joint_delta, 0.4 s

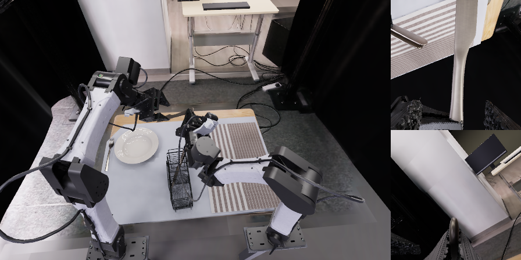R joints 53 98 50 66 47 29, 363 -1 316, 97 7 22, 20 -73 -66, 7. L joints -16 104 118 -74 33 -100, 374 80 313, 24 -63 -73, 91 -11 39, 54. Camera -125 11 815, 63 -4 -78, -8 -100 -1

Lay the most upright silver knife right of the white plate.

R500500500500500500493 L500501447561538501501
